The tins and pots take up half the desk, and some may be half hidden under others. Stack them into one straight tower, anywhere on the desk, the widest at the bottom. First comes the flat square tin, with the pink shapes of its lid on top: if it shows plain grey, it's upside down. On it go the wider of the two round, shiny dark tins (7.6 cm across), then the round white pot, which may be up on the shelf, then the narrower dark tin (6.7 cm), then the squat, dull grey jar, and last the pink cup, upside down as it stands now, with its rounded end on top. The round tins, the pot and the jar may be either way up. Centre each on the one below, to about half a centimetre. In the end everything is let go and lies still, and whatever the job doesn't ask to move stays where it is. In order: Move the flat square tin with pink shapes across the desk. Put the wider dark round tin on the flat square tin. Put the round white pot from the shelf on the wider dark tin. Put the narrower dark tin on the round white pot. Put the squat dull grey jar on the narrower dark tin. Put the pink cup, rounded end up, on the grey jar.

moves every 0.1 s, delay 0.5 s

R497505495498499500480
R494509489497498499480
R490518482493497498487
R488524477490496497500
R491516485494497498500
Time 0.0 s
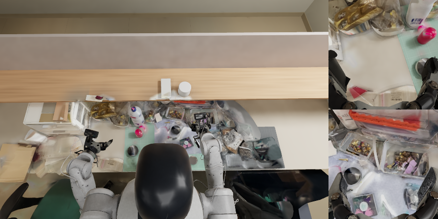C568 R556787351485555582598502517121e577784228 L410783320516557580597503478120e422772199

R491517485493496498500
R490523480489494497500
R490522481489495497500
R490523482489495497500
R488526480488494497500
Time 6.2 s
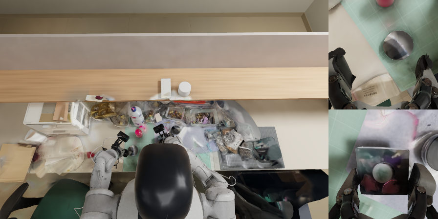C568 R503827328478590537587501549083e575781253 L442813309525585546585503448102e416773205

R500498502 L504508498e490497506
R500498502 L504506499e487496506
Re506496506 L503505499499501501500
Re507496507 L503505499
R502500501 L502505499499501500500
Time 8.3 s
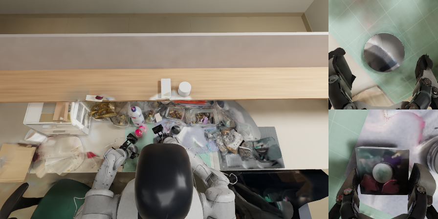C568 R501831329477590538587501549083e577780256 L450828308525589537581502442102e408771211

R501503499499499500517 L500501500499500501460
R502502499499500500514 L501500500500500500474
L501500500500500500483
L500500500500500500483
L500500500500500500483
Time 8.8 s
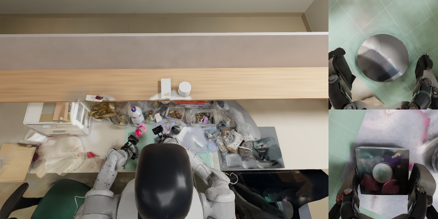C568 R501834328477590538587501550084e578779256 L450834307525590536581501442095e408771212

hold
R500492500 L500497500
R500482500 L500494500
R501469504502499501500 L501491500
R502464506503499501500 L502490501
R502471506 L502492501
R502471506502499501500e512490515 L505493502
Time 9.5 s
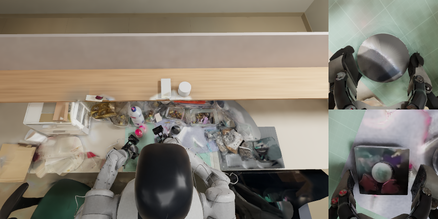C568 R501834328477590537587502550099e578779257 L451835307524590536581501442080e409772212

R503466506502498502500e515487518 L508493503
R504461509504498501500 L511492504
R502475506 L507494503
R502475506502499501500 L509495504
R504469505502498502500e515483517 L511494504
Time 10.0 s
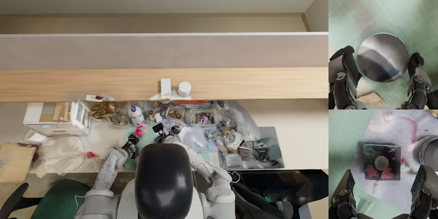C568 R502821328476589537586502551099e580777260 L451831307524590536581501442080e409772213

R504461509504498502500e519478522 L514493505e500502510
R504475508503499500500 L510495503e496500509
R503475506503498501500 L511495503
R504469506502497502500e513481514 L514494504
R505461510503498502500e516475518 L517493506
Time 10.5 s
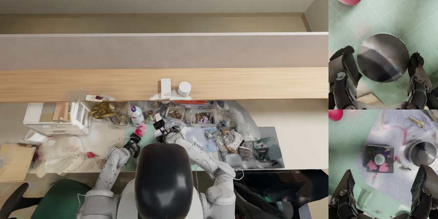C568 R503806330472588539584503554099e585772266 L455829309524590536581501442080e410773215

R505474509504499500500 L512495504
R504476507503498501500 L512496504
R505471506502498502500e512479511 L514496505e501502513
R507462511504498502500e515473514 L517495506e501502515
R506474509504499500500 L510497503
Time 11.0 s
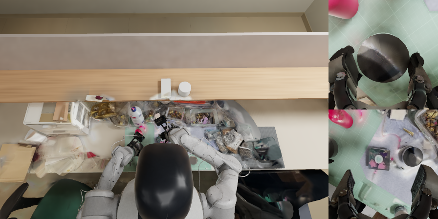C568 R505791333468586540582504557099e591764274 L461827311524590536581501442080e412774219

R505475509503498501500 L511497503
R506470509502497502500 L515496504
R509463513504498502500e513473509 L518495506
R506476509e514473508 L512497504e499500512
R508477511503500500500 L511497504e498499513
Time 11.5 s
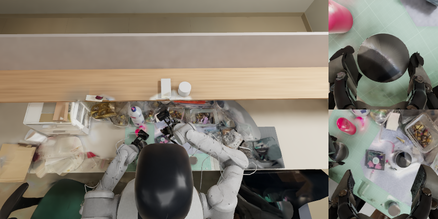C568 R508777337465583543580503560099e596754280 L468825313524590536581501442080e414776224

R508472511502498501500 L513497505
R510465514503498502500e510476504 L517496505
R507476511503499502500e512477502 L512498503
R509478512503499501500 L512498504
R511474513502498501500 L514498505e502500514
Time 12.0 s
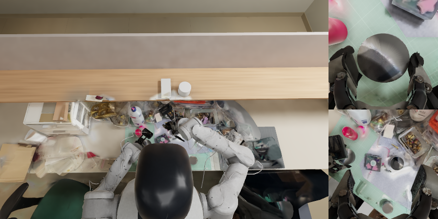C568 R510764341461581544577503563099e600745283 L474823315525590536581501442080e417777229

R513466517503498502500 L518497505e503499517
R508477512e509478500 L510498504
R509480513502500501500e511475499 L511499503
R515477517503499500500 L513499504
R516470521504498502500 L517498504
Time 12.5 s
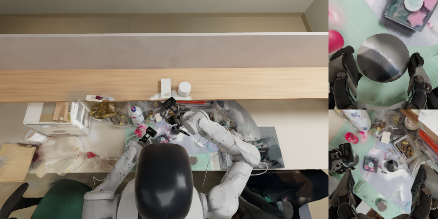C568 R514751346456578545575503567099e604736285 L480822318524590536581501442080e420778233

R510480514 L510499503e500498512
R512483515e505481499 L509501503e497497512
R515481519501498501500e506477499 L508502504
R521475526503499501500 L511502504
R513484517 L508501503
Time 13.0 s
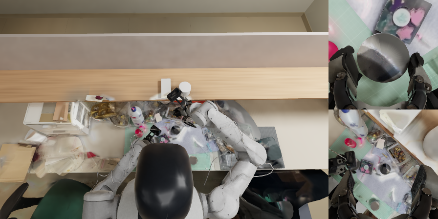C568 R519738354453575546572502570099e607727286 L487821320524590536581501442080e422778239

R511490517502500501500 L505502502
R513492519502498501500e501489500 L503503501e496498507
R515492521e502487500 L503504501e494497507
R515493517501500501500 L501503502
R509495512 L501502501
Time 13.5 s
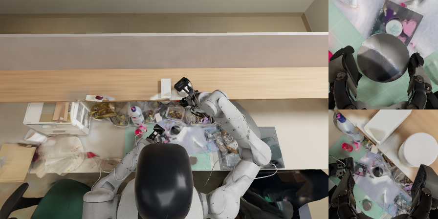C568 R526729363450572547570502571099e608720286 L492822322524590536581501442080e424778243

R506500509
R504502508
R503503507e502493499 Le494497506
R503504506e502492498 Le492496508
R505502505501500500500
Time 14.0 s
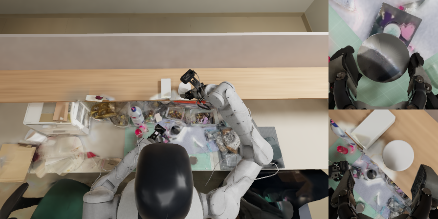C568 R532725372448570548569502573099e608716286 L493823322524590536581501442080e423777245

R504502505
R503503505
R503504505
R502503503 Le492496508
R500502502e501495499 Le493496507
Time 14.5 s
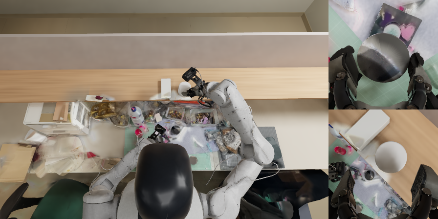C568 R534726375447570548568502573099e608715286 L493823322524590536581501442080e422776247

Re501495499
hold
hold
hold
hold
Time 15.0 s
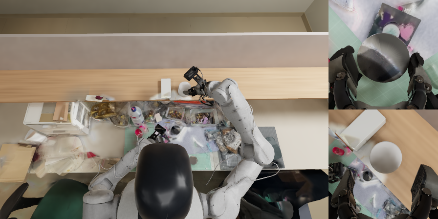C568 R535727377446569548568502573099e608715286 L494823322525590536581501442080e420776248

hold
hold
hold
L507500503
L513501506
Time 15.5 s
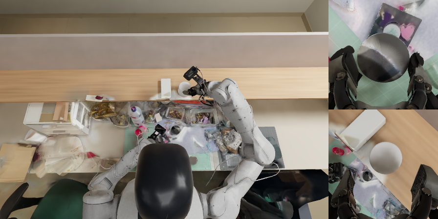C568 R535727377447569548568502573099e609714286 L493823322524590536581501442080e420775249

R499508503 L517501509
R497515506 L517503510
R494526508 L515505508
R490531509 L511508506e506497510
R490530507 L506510503e501497508
R491525505 L502510502
R493517503 L500508500
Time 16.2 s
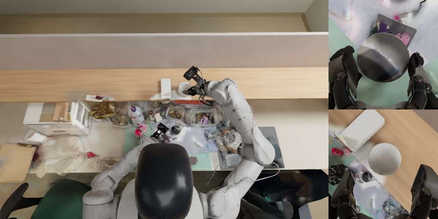C568 R535729378447569549569501573099e608714286 L498824325524590536581501442080e424775252

R495513502 L501505500
R497507501500499500460 L501503499500501500517
R498504500500499500460 L501502499500501500517
R499501500500499500472 L500501498500500500513
R499501500500500500482
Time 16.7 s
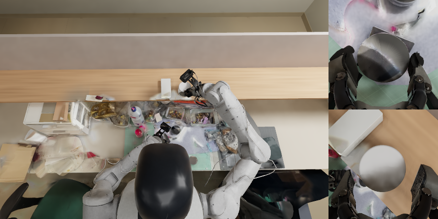C568 R532741382447569549569502573099e606718288 L502828327524590536581502442080e426775255

R499501500499500500482
R499501499499500500482
hold
R498493498 L500492500
R498484496 L499484500
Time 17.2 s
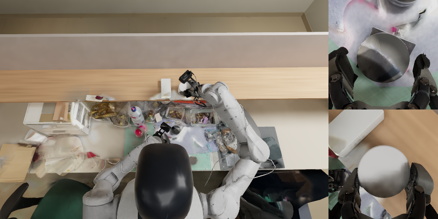C568 R531743383446569548568501574077e606719288 L502829328525590536581502442095e427775255

R495478485 L490475505502498499500
R492477475 L481472508504496498500
R494484478 L483479506503496498500
R493492477 L480485505503495497479e477495498
R492499471 L473485507505494496479e472493494
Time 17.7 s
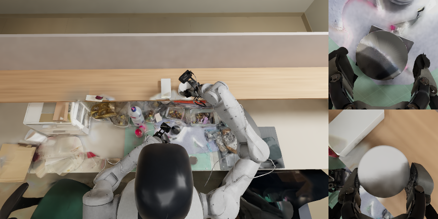C568 R531742382447570547568502573077e606719288 L502828327524590536581502441095e426775255

R490502465 L467483510507494498487
R494501477 L479489505504496498500
R494506479e507509491 L479491505504495497500
R493512475e509512488 L472489507505494497500
R491517469 L465488508506493497500
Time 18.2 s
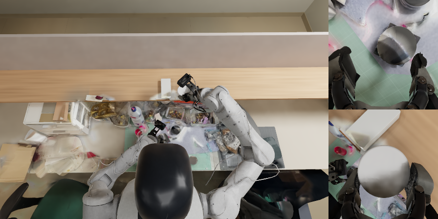C568 R528736370447570548568502573077e610717284 L493817329525587543585502447082e418773253

R495510480 L477492506504495497500
R496514482 L477495505503495498500
R495520479 L471494507504494497500
R494527474 L464494509505493497500
R496517483 L476496505503496498500
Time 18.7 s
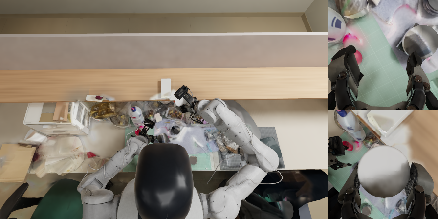C568 R524740356446570548568502573077e615721279 L479811333524581554590503456075e407771247

R497519485 L484502503502498499500
R496524484 L486505504502498499500
R495532479 L482508503501497499500
R497521486 L488506502
R498522488 L494504501
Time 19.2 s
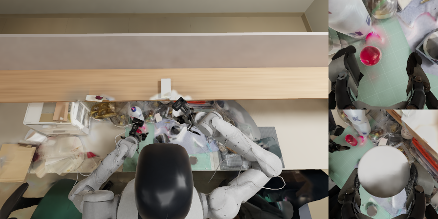C568 R522749345446569548568502574077e619724273 L465808336522575562594502465075e400768239

R497527489 L498501501
R496535484e501515490
R498523489e500512493
R498523490
R498528491
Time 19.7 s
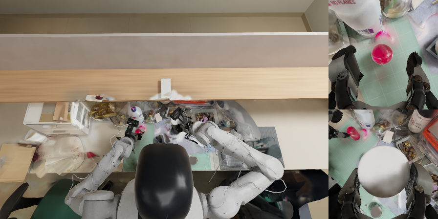C568 R520760338446569548568502574077e621727268 L459809337521573565595501468075e397767235

R497537486
R499524491
R499524492
R499529494
R499538490
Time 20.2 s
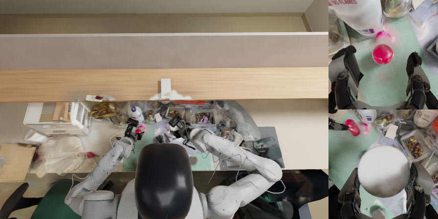C568 R518774333446569548568501574077e622732265 L459810337521573565595501468075e397767235

R499525493
R499525494
R498526497
R499529494e496514496
R499522496e496513496
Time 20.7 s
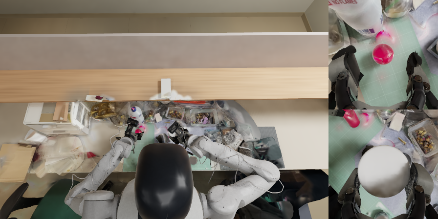C568 R517789328446569548568501574077e622736263 L459810337521573565595501468075e397767235

R499514497
R499511499
R499511500
R500511500
R500508500
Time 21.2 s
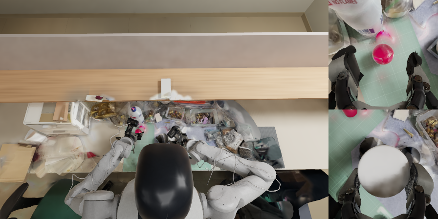C568 R517802325446570548568502574077e621741261 L459810337521573565595501468075e397767235

R499506500
R499506500
R500506500
R500506500
R499505500
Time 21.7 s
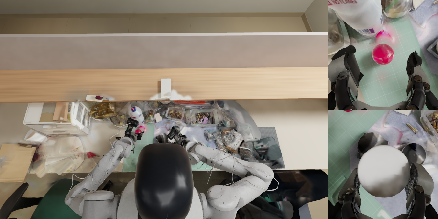C568 R517807324446570548568502573077e620743261 L459810337521573565595501468075e397767235

R499502500
hold
hold
hold
R492500503
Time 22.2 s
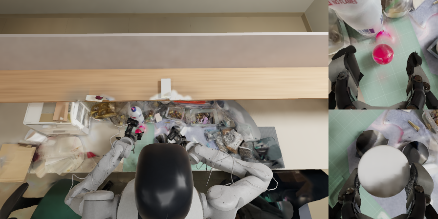C568 R517810324446570548568502573077e619745261 L459810337521573565595501468075e397767235

R485500505
R478500507
R476500509
R476501508
R478503508
R482506506
R486507506
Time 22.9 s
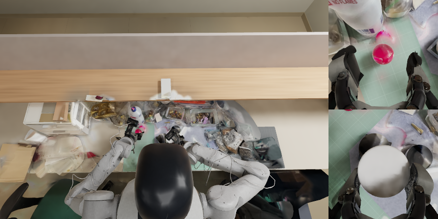C568 R513811325446570548568502573077e616747263 L459810337521573565595501468075e397767235

R492509504
R496510502
R499509501
R500507500
R500503500501500500517
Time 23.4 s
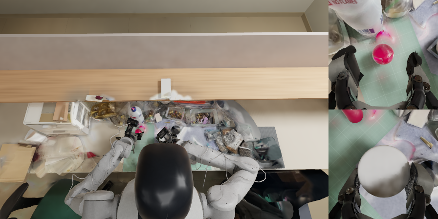C568 R502813327446569548568502574077e608753270 L459810337521573565595501468075e397767235

R500502500500500499517
R500502500499500499514
Re499503497
Re500503496
hold
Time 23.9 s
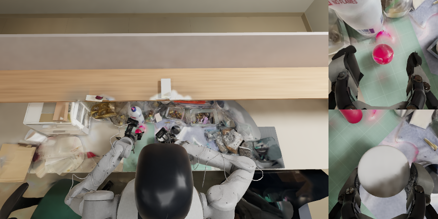C568 R500816328446569548568502573078e606755270 L459810337521573565595501468075e397767235

hold
R501493500
R501486499
R506476498500498499500
R510470495499496497500
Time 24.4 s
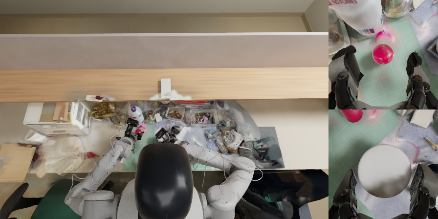C568 R500817328446570548568502574093e606755270 L459810337521573565595501468075e397767235

R521473496498493495500
R529478496498491495500
R531485499498494495500
R530495506497493494500
R532503513497490493500
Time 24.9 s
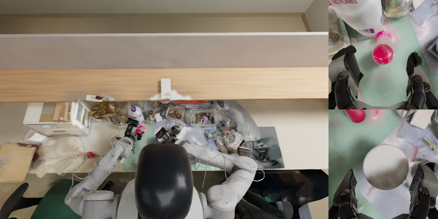C568 R501811326447571545566502575093e608752270 L459810337521573565595501468075e397767235

R531505517498493494500
R524510520497494494500e497500504
R520516524496492493500e490505512
R516515524497493494500
R510515523498494495500
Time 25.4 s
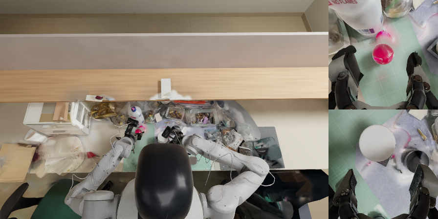C568 R514804325447579532552501585093e615743269 L459810337521573565595501468075e397767235

R505516521498494495500
R503515518498495496500
R503512515498496497500
R503509511499498497500
R501508508500498498500
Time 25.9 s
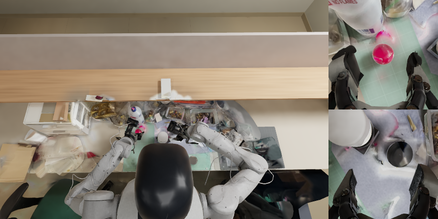C568 R524811335452586520540500592093e613742272 L459810337521573565595501468075e397767235

R500508504
R500508503499499499500
R500508503499499498500
R499507503
R500506503500498499500
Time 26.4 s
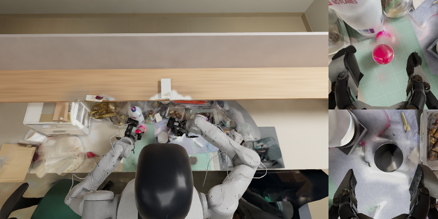C568 R525817343456589514533501594093e606744279 L459810337521573565595501468075e397767235

R500506502
R501504502
hold
hold
hold
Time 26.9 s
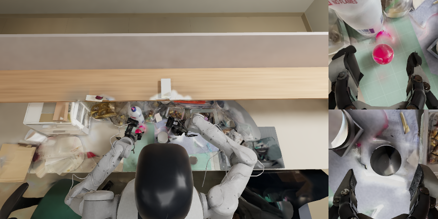C568 R524821344457589513531501595093e604745281 L459810337521573565595501468075e397767235

hold
hold
hold
hold
R500506500
R499512500
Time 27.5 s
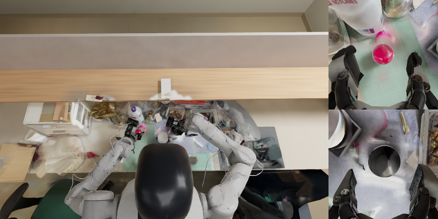C568 R524822345457590512530501595093e603745281 L459810337521573565595501468075e397767235

R499519499
R499523499
R499521499
R499517499
R499512499
R500510499
R499506499499500500461
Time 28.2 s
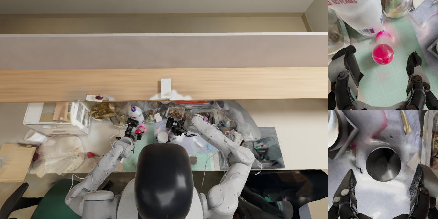C568 R524827345457589513530501595093e601747281 L459810337521573565595501468075e397767235

R500503499499500499461
R500500499500500500473
R500500499500500500483
R501500499500500500483
R501501500500500500483
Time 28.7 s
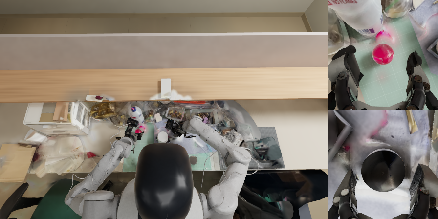C568 R523834345457590512530501595087e599750282 L459810337521573565595501468075e397767235

R500493500
R500486500
R499474501
R499466502
R496456500
R494450496
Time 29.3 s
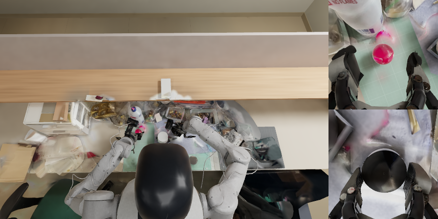C568 R523834345458590512530502596071e599749282 L459810337521573565595501468075e397767235

R487449490e508493497
R482452485e505497498
R478467481
R482481483
R487489486
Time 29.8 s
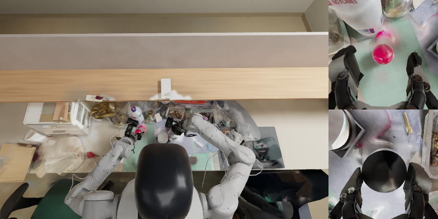C568 R523819343458590511530502595071e603745282 L459810337521573565595501468075e397767235

R489490489
R491491492
R494494496
R495499497
R495502496
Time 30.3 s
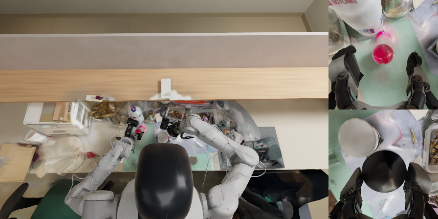C568 R515802335458590512530502595071e605743281 L459810337521573565595501468075e397767235

R494504495
R494504495
R494504495
R494504495
R496503496
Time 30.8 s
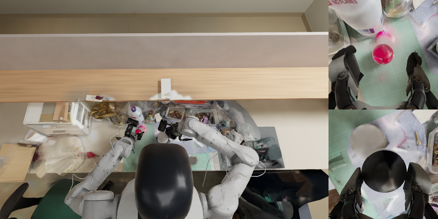C568 R512800332458590512530501595071e604743281 L459810337521573565595501468075e397767235

R498501498
hold
hold
hold
R492500498
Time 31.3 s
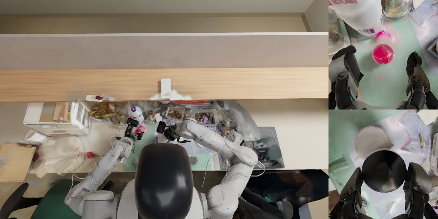C568 R510802330458590512530501595071e604744281 L459810337521573565595501468075e397767235

R485500496
R480502494
R480504495
R485508496
R489511497
R494512498
R497511499
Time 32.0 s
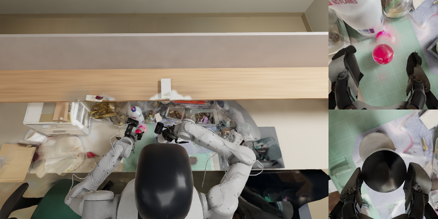C568 R506803329457590512530501595071e602745282 L459810337521573565595501468075e397767235

R500508500
R500506500
R500503500500500500517
R501503499500500500517
R501502499500500499514
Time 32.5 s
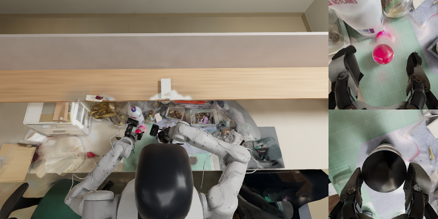C568 R500807327457590512530501596071e597748284 L459810337521573565595501468075e397767235

hold
hold
hold
hold
R500492500
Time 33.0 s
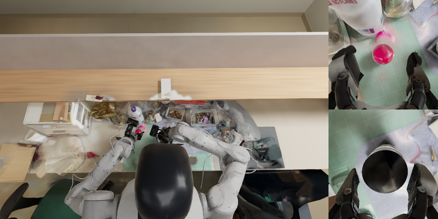C568 R500809327457590512530501595085e597749284 L459810337521573565595501468075e397767235

R501485499
R511480493
R522481486
R517489490
R518496488
R525499482
R531501479
